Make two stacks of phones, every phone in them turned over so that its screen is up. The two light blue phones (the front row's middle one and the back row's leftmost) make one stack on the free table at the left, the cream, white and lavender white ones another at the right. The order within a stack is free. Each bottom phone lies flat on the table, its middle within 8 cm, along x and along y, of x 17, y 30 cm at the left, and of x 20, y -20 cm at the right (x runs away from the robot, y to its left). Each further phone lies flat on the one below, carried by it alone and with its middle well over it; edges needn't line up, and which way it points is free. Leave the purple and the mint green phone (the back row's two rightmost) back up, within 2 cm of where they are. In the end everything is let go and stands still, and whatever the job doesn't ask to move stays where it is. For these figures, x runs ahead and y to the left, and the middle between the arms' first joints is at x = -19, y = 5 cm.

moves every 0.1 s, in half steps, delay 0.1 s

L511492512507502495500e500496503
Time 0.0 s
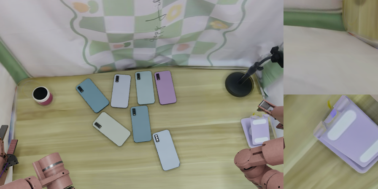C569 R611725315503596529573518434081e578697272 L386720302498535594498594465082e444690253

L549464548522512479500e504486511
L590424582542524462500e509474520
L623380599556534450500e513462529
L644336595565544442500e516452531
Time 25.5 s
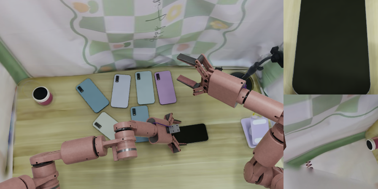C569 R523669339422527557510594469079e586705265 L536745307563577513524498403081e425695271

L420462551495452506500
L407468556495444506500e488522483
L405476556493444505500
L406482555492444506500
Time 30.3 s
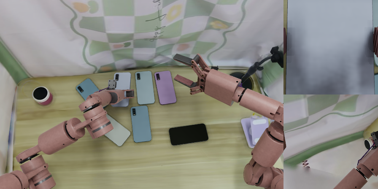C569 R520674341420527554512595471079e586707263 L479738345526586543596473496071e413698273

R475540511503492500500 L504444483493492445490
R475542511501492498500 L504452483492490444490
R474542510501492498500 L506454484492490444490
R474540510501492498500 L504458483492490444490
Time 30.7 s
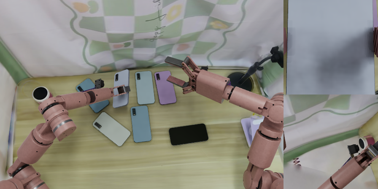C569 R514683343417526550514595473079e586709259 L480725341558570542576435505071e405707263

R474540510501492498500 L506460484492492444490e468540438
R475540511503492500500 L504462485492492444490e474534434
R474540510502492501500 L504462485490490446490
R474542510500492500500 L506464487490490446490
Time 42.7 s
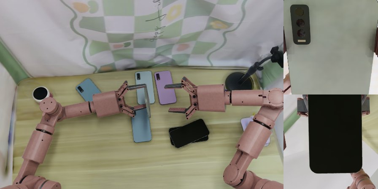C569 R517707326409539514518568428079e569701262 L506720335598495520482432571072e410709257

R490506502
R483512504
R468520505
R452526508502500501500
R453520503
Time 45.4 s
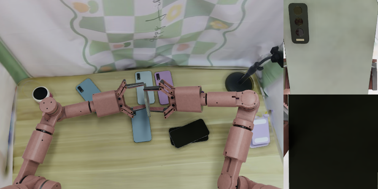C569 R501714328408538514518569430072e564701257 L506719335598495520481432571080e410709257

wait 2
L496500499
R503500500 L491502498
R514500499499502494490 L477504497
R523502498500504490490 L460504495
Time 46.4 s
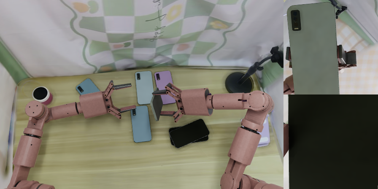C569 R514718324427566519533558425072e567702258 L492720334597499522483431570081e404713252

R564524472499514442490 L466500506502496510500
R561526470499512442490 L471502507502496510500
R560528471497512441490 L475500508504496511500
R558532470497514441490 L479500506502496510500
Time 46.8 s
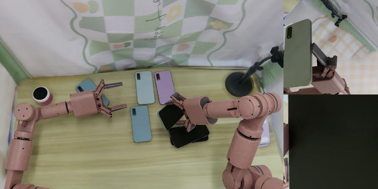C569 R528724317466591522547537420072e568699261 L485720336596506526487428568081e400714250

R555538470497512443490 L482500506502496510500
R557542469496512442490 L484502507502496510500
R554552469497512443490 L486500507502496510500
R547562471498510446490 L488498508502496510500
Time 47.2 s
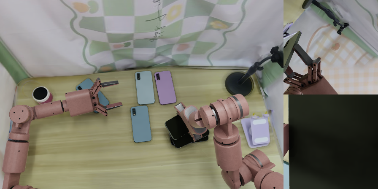C569 R540734310510597521549513414072e566697262 L481720337595513529490426567081e399715249

R535558477498508462490 L492498506502496507500
R521548484498504477490 L496500505
R515540491499504486490 Le490500502
R508534494499502492490
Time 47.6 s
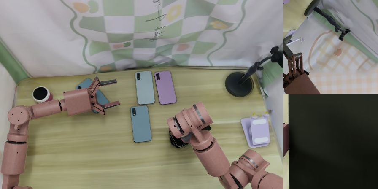C569 R546745307532593518547502411072e565698259 L480720338594516530491425566081e399715249

R504526495
R503518497
R501512498
R501508498
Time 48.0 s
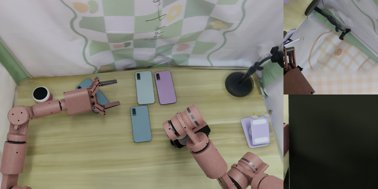C569 R546749306533592519547501412072e565699257 L480720338594516530492425566081e398715249

R501502498498500499514
R500500500498500499510
R502500501500500500508
hold
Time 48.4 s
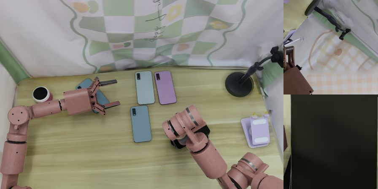C569 R546750306534592518547500412079e565699257 L480720338594516530492425566081e398715249

hold
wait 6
R498496499
R497492500
R492476501500496500500
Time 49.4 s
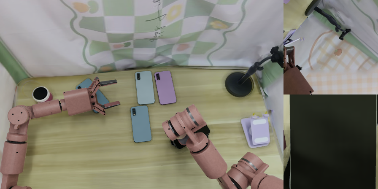C569 R546749306534592518547500411079e564698258 L480720338594516530492425566081e398715249

R486462501501490498500
R458454507503470500500
R434452508503452500500
R423462509506444499500
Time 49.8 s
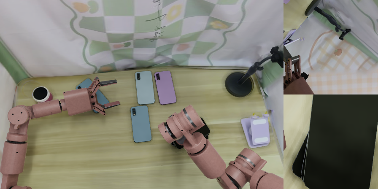C569 R538740307530592526565500424079e562695259 L480720338594516530492425566081e398715249

R418472508507440498500
R417480507504440498500
R417488507504442498500
R418494508504442498500
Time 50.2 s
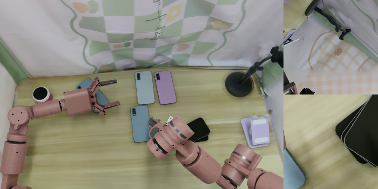C569 R519735309515590540592502461079e560692260 L480720338594516530492425566081e398715249

R417498507504440498500
R424504505504446498500
R431510505504450498500e510492519
R455512504504466498500e513494519
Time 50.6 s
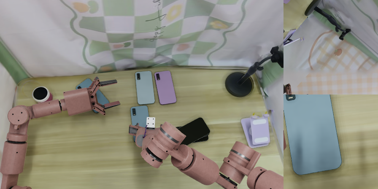C569 R501736310496589546600502505079e560691261 L480720338594516530492425566081e398715249

R478514505501482498500
R489510501500492500500
hold
hold
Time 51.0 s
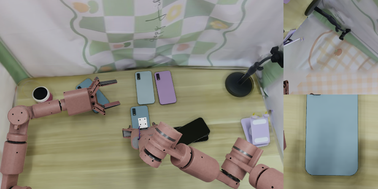C569 R498738310493588546599501513079e562691263 L480720338594516530492425566081e398715249

hold
R499510504
R498522509
R498540512
R496552515
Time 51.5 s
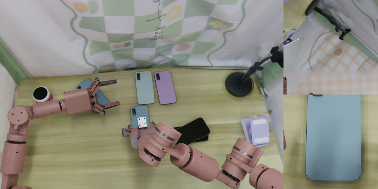C569 R497742312493588547599501513079e562692263 L480720338594516530492425566081e398715249

R500550510
R501544506498502499500
R500532503
R501522498
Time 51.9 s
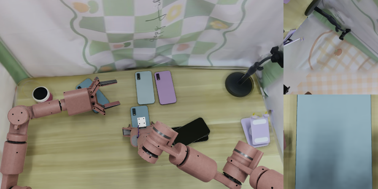C569 R497751314494589546599501512079e563694261 L480720338594516530492425566081e398715249

R500514500
R500508500
R500502500500500500476
R500500500500500500476e502494510
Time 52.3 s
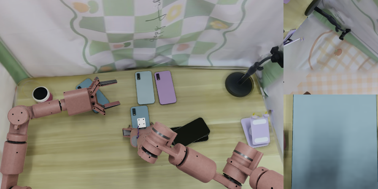C569 R497753314494589546599501512073e563694261 L480720338594516530492425566081e398715249

R500500500500500500482e502494510
R500500500501500498485
R500500500500500500485
R498500499500500500485
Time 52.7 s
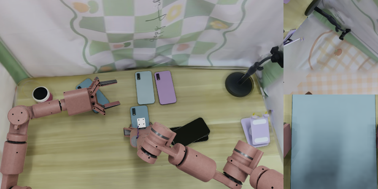C569 R497753314494588546599501512071e563693262 L480720338594516530492425566081e398715249

hold
hold
hold
hold
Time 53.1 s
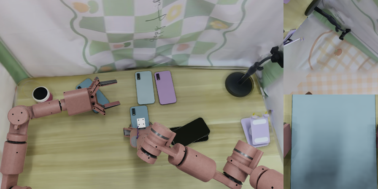C569 R497753314494588547599501512071e563693262 L480720338594516530492425566081e398715249

R500496500
R500490500 L500500500500500503500
R500474503498502506490 L500498500
R501460506495504509490 L502496501
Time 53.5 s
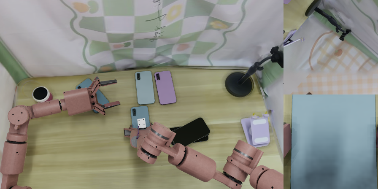C569 R497751314493589545599502511071e565694263 L480720338594517530492425566081e398715249

R506440515488510527490 L503496505500498503500
R507422524482516544490 L504496508
R512428533479522548490 L504494508502498504500
R511438530477522551490 L505494509502498507500
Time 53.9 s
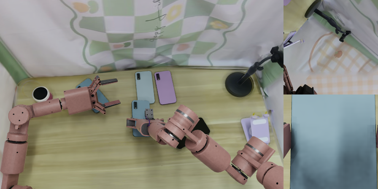C569 R498736318472589536595530499071e572696266 L481720339593519531493425566081e399715250

R510446529477522553490 L506494508502498507500
R510452529475524552490 L506494508501498506500
R511458527475524549490 L506496508501498506500
R507456529475522552490 L505494509502498507500
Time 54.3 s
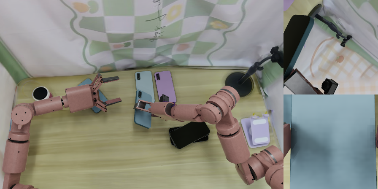C569 R500724324443578527574563475071e579702265 L482719341592522533495424565081e400714251

R507460529475522552490 L505494509
R508464528477522551490 L505494509502498504500
R504466527475522552490 L505496509502498507500
R501464527474522554490 L505496509501498506500
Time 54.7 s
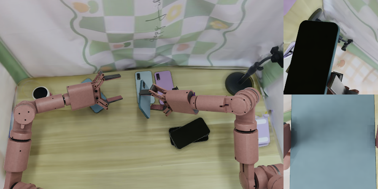C569 R501714331420553527537580453071e581708258 L483718343590526534497423564081e401713252

R497468526476522548490 L504494508501498506500
R492472522479520545490 L505494507
R487482513485512531490 L503496505
R482492506492506516490 L502498504500498503500
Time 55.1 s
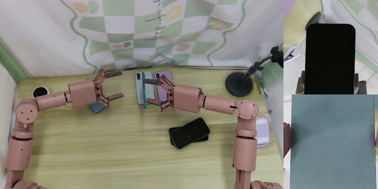C569 R499709335410531532504577437071e578710251 L484717345590527535499423564081e402713254

R489496504496502507490
hold
hold
hold
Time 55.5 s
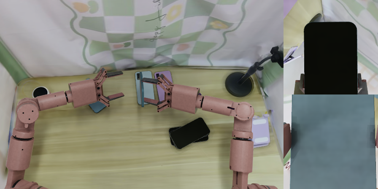C569 R498709335410528532501577436071e576710249 L484717345589528536499423564081e403713254

hold
hold
hold
L508496496
L516494493
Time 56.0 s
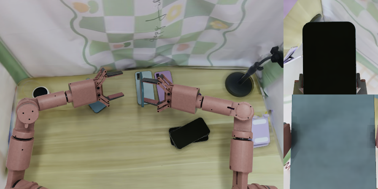C569 R498709335410528532501577436071e576710249 L485716345589528536499423564081e404713253

L531490487
L545486483497498500500
L547488487
L543492491
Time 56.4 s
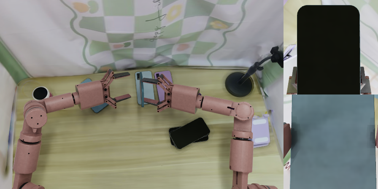C569 R498709335410528532501577436071e576710249 L493714342589529536499424565081e409712252

L534494494
L529496496e497500503
L521500499e488502505
L514502499
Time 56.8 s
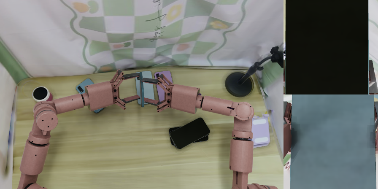C569 R498709335410528532501577436071e576710249 L500713341589529536499424565081e412712252

L508500499
L506500499
L503500500500500500475
L500500500500500500475e487502503
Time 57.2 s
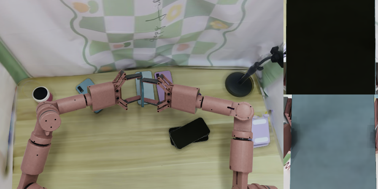C569 R498709335410528532501577436071e576710249 L501714341589529536499424565074e412712252

L500500500500500500482e486502504
L500502500500500500485
L500500500500500500485
L501500498500500500485
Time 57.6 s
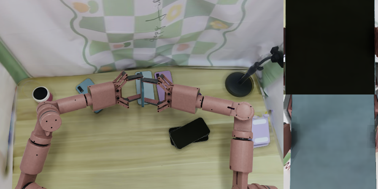C569 R498709336410528532501577436071e576710249 L501714341589529536499424565071e411712252

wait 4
R500500500500500500514
R500500500500500500511
R500500500500500500509
hold
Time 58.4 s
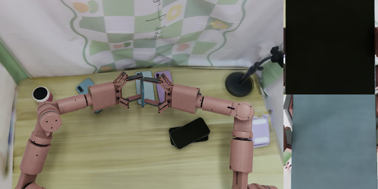C569 R498709336410528532501577436079e576710249 L501714341589529536499424565071e411712252

hold
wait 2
R504498498 L497500500
R510498498 L494500501
R524498496 L483500496499500504490
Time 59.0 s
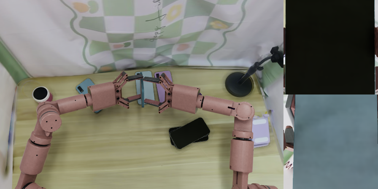C569 R498708335409528532501577436079e577711250 L501714341589529536499424565071e410712252

R537496496 L472502493501500508490
R547492497 L452508479501500521490
R552488493 L436514468498500534490e470502514
R543490494 L432518460500502544490e474494525
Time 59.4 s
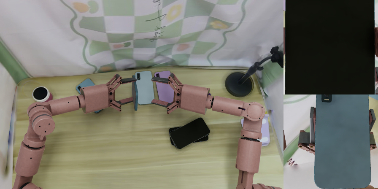C569 R508706334409528532501577436079e581712250 L490716336583544535511426566071e407712254

R534490497 L429522454501502552490
R523490498501502498500 L433522453500502554490
R517490498 L436524452500502554490
R513490497 L437526451501502555490
